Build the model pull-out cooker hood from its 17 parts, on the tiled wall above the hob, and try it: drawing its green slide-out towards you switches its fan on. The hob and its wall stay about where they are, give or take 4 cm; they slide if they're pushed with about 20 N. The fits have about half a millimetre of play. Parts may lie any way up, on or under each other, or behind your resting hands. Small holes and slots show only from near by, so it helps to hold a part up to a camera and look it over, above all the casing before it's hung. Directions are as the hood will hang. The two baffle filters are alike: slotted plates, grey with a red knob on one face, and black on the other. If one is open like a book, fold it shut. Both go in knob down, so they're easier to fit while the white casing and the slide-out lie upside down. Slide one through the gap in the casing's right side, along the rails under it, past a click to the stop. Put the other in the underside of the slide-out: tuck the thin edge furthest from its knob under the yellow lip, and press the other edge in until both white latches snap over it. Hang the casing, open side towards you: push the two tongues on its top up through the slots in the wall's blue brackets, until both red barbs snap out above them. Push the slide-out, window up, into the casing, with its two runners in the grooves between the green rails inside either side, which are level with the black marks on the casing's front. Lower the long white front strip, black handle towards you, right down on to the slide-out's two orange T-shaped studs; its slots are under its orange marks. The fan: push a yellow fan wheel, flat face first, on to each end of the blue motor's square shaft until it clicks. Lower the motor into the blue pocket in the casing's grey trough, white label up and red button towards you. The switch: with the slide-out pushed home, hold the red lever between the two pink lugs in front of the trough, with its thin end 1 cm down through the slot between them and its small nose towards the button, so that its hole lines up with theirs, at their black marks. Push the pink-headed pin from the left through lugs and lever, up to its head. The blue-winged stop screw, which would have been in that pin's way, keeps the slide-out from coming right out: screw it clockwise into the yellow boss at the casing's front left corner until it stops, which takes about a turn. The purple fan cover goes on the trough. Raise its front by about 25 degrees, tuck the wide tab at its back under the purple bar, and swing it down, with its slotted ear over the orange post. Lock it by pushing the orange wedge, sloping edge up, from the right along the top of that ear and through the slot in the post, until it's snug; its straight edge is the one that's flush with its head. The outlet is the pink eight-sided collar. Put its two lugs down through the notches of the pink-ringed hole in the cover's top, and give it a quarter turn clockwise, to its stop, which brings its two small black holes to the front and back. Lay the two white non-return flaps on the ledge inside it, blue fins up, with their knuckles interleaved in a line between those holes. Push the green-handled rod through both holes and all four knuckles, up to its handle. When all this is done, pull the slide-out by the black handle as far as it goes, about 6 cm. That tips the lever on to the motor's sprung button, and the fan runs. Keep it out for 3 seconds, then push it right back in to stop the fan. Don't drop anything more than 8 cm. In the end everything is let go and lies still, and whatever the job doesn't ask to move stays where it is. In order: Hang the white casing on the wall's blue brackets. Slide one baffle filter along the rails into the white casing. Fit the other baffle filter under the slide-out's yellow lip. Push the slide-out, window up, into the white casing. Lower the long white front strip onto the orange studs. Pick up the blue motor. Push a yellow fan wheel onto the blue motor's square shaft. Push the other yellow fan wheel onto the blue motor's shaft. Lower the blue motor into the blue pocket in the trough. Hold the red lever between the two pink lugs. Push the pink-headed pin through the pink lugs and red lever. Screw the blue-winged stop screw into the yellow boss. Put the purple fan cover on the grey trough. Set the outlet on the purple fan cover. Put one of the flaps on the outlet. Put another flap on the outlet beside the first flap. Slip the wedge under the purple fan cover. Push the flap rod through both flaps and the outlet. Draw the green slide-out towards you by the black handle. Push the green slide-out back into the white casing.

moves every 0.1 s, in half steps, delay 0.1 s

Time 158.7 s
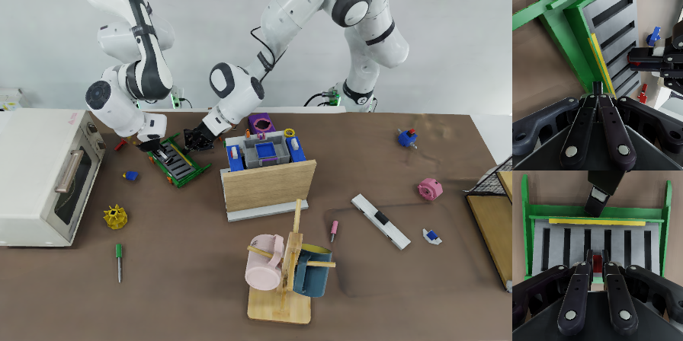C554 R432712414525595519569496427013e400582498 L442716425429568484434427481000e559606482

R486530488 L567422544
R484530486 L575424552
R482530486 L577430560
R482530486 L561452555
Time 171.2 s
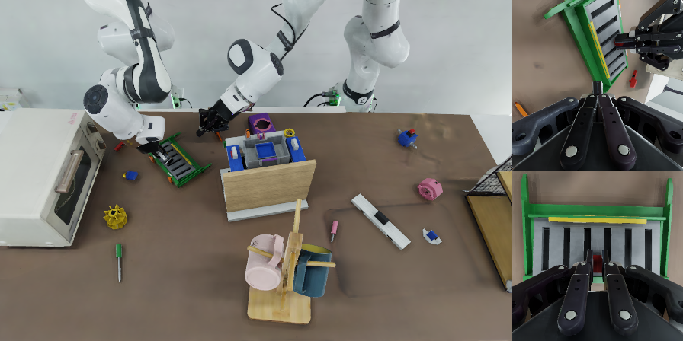C554 R432713414527594521568497426012e401582497 L455701432429568484434427481000e572593491

R500492500500500500533
R500492500500500500533
R500490500500500500521
R498488498500500502508
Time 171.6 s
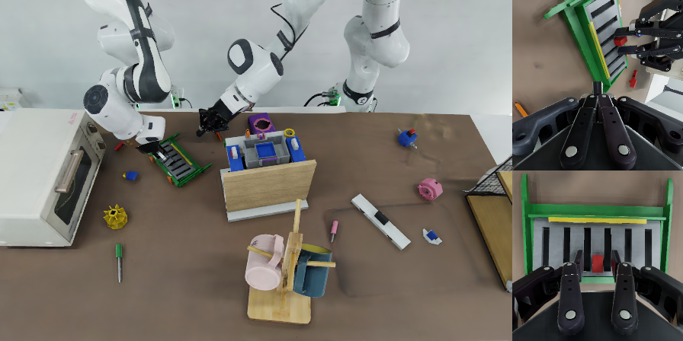C554 R432713414527594521568497426041e401582497 L455701432429568484434427481000e572593491

R494486494500502504500
R492484492498502506500
R490484492498504508500
R488486494500504508500
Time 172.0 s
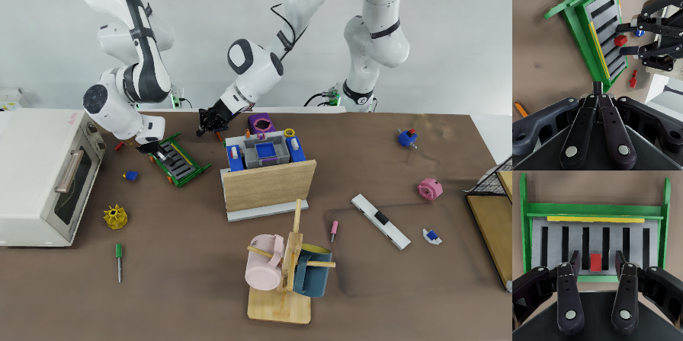C554 R432713413527594520568497426045e401582497 L455701432429568484434427481000e572593491

R488488498500504508500
R488490500500502508500
R488490500500502508500
R488490500500502508500
R488490500500502508500
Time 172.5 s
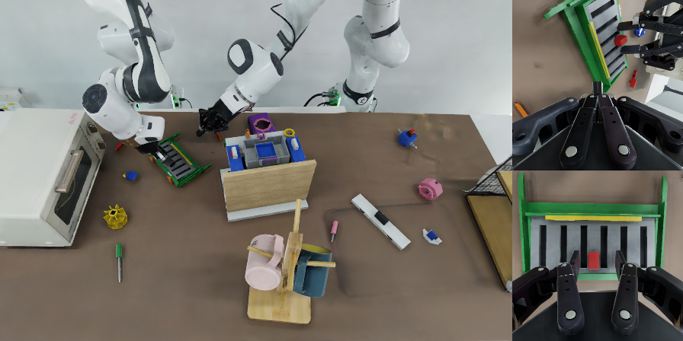C554 R432712412527594520567497426045e401582497 L455701432429568484434427481000e572593491

R492490502500500506500
R494492502
R498496504
hold
